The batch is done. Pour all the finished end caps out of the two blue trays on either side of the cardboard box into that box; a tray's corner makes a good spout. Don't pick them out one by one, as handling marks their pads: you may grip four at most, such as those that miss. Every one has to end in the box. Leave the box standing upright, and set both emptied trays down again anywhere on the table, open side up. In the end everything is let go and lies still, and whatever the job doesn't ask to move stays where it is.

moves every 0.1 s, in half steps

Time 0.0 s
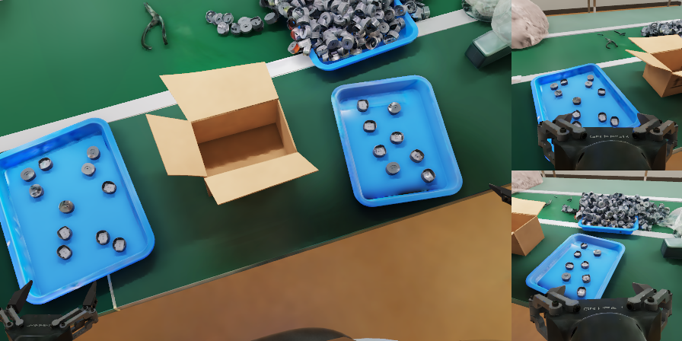C569 R611708336450558564580503560102e623676204 L422704287502557582600498499102e458658143

R495508497506494493492 L493510496500506508494
R491518496511486486492 L487520493500514518494
R480532488519476477481 L475538482498522530482e456456485
R477542485524470472485 L468548479498528538485e452452486
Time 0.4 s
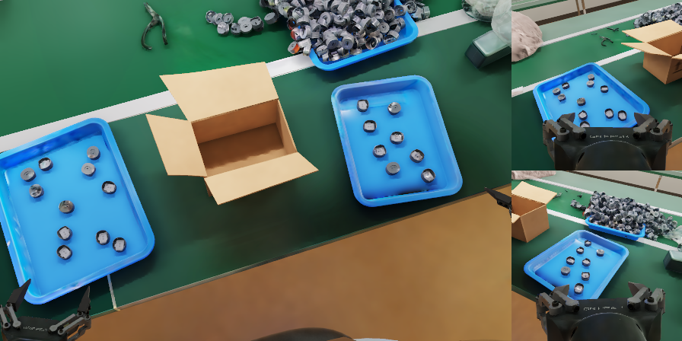C569 R609712336449557565570484569088e622675202 L419708286502556583598516487090e454653141

R474546480525470470477 L465556474497530542476
R475546481525470468484 L465554474500532541483
R474542480525468468476 L465550474500532541476
R473540482525468470483 L463552472498530540483
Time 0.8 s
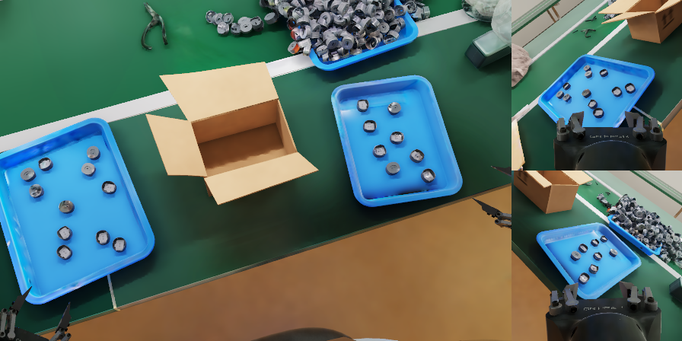C569 R604720333448557564546455577061e620674199 L412718282504557582582545465063e446647141

R475540482525468470476 L468548477498530540476
R477540483525468470484 L470546479499530543484
R480536488525468470482 L475542484499530543482
R481536492525470470489 L480540488498530540489
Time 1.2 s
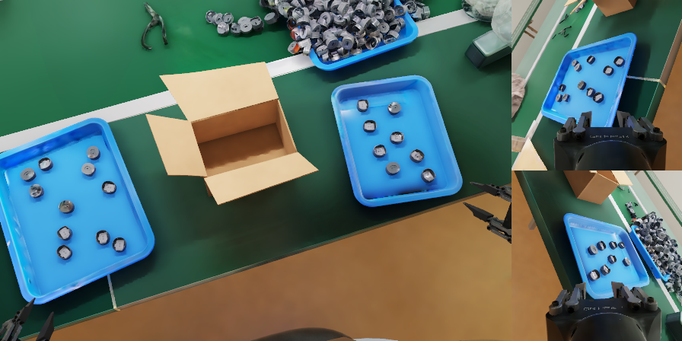C569 R601728330447557562514433573038e619674198 L406726278504559581554567449039e442646141

R482530498522474474494 L487532495499526535493
R484524501521476478500e518488502 L490528500502524531500
R489514504516482483500e535474501 L495520503501518525500
R493518494507484487500 L497514504499512516500
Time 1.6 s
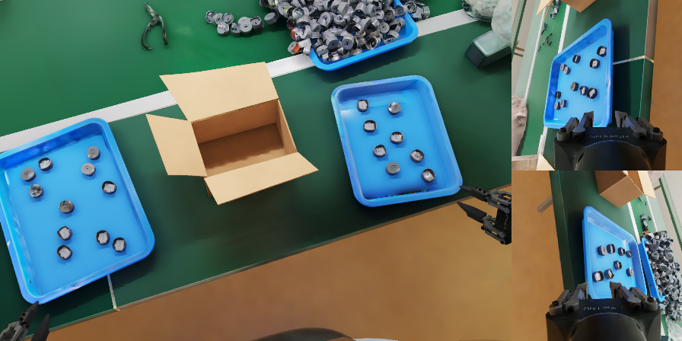C569 R599732331446557562492424564034e621673198 L405731278503560580531576442035e439647143

R495510497503492495500 L501504504500506508500
R498504500e510490500
Re511490498
R499502496
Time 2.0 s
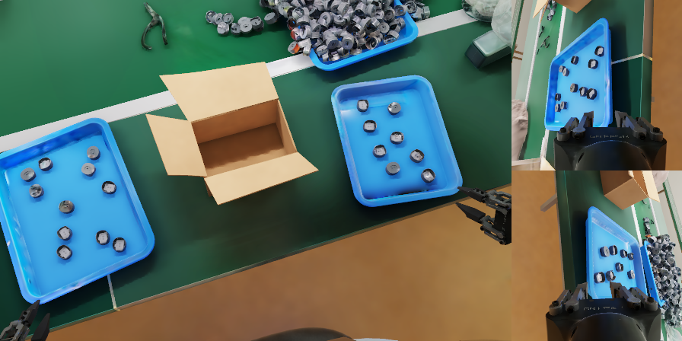C569 R598732331446557561490423563034e623672198 L405732278503560580528576442035e439647143

hold
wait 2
R482514506 L502514519
R467528513 L503528535
R458534524502500500493e520502523 L503536546500502500493
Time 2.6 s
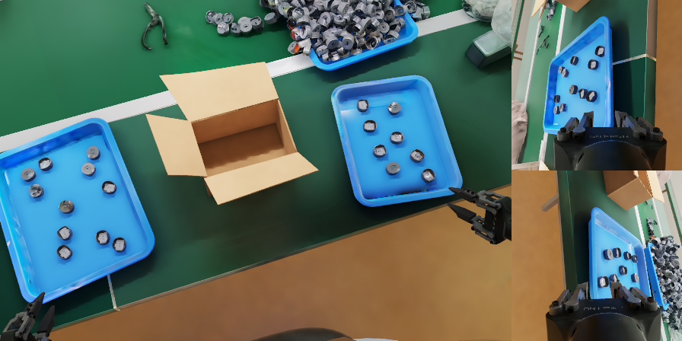C569 R594736333446557562490423563033e622673200 L405735283504559580528577442034e437651146

R463538531502500500493e535494530 L503540546498502500493
R471536521498498500491 L501534535498500500492
R478528518498500502495 L501526527500500500495
R490514510500500500491e527488518 L499518512500500500491
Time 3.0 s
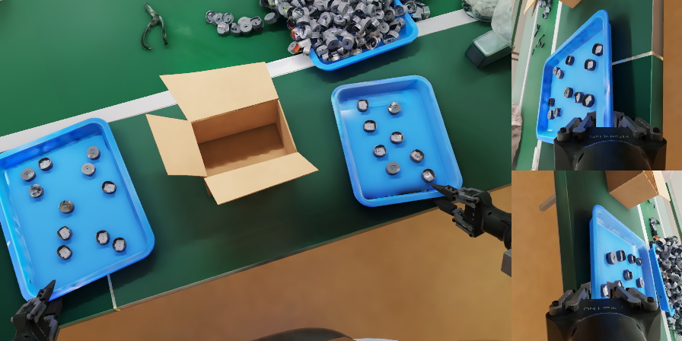C569 R589742336446557561490423563025e625674204 L406741290504560580528576442026e433657151

R497508504500500500493e536474512 L499510504500500500492
R502510492498498498477 L498506498500500500477
R501508494498500500480 L498502498500500500480
R503500496500500500489e523480505 L498494502500500500487
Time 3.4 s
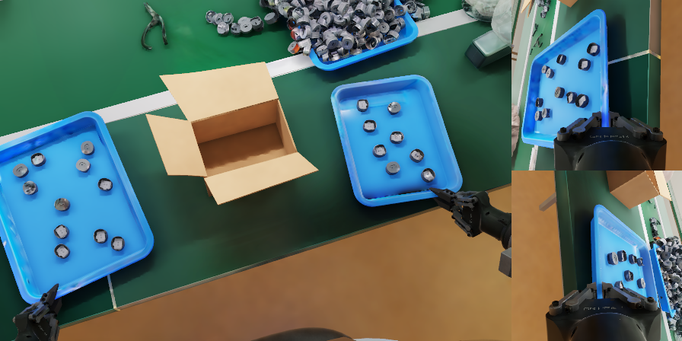C569 R589742337446557562490423563009e630670205 L406743289505560580528576441012e433657151

R502496498500500500492e531472507 L500488502500500502490
R500472498500498500492 L500466502502500502490
R498450500500500500492 L499444504502500500490
R501458504 L500454508
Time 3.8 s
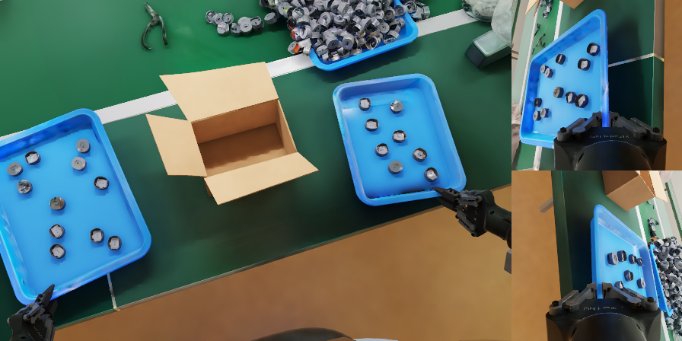C569 R589738336446558561490423564009e635665205 L406737289504560580528576441011e433655149

R501480506e512488502 L500476508
R502494502e509492504 L501492504
R500496502 L499494504
R498496502 L499494504
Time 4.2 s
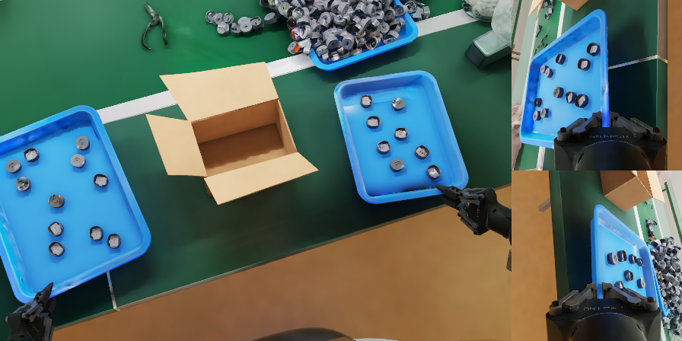C569 R589737336446558561490423563009e636664205 L406736289504560580528576441011e433655149

R498496502 L499494504
R498496502 L499494504
L501496504
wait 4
L502480500
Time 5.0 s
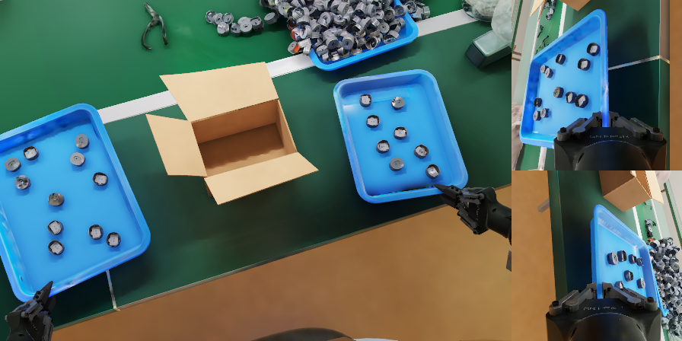C569 R589736336446557561490423563009e636664205 L406735290504560580528576442011e433655149

L504462499502502502490
L511432504501504504490
L521414508501504504490
L535400528505506507490
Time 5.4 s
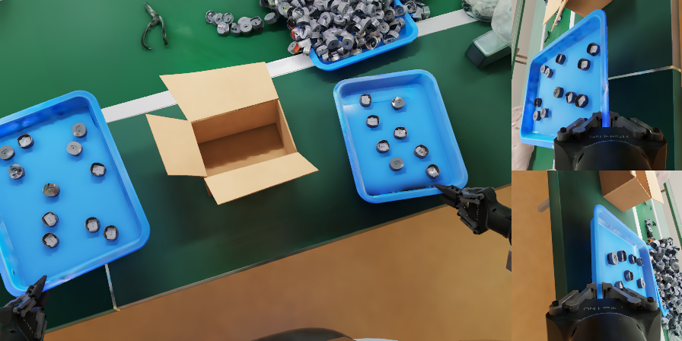C569 R589736336446557561490423563009e636664205 L408721291504559580525577442011e433650147

L549402537504508509490
L563410552504508509490
L566420563504508509490
L572434574504510509490
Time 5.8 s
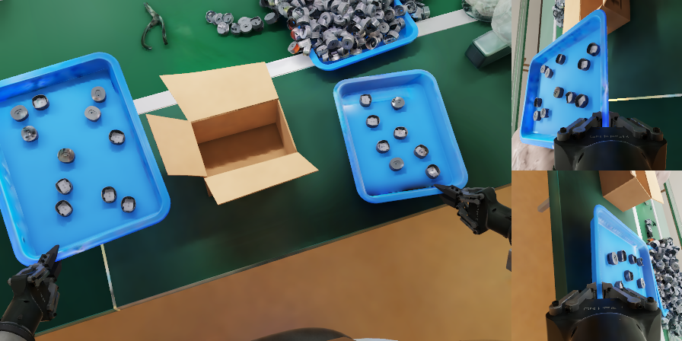C569 R589736336446557561490423563009e636664205 L418706300504558581519580442011e429649149

L573446581504510509490
L572462587506508509490
L569472590506508509490
L564486595504510509490
